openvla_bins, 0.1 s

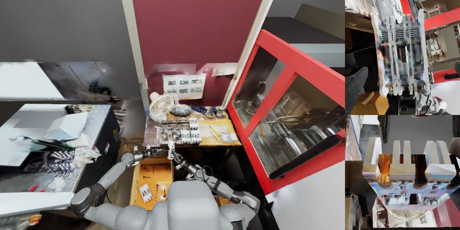R -15 310 1140, -76 -61 23, 16 -52 -84, 74. L -62 297 1121, 94 -11 31, 22 -49 -84, 100. Camera 1164, 1 -67 -74

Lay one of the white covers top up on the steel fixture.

127 120 132 129 140 116 84 121 141 130 120 122 139 254
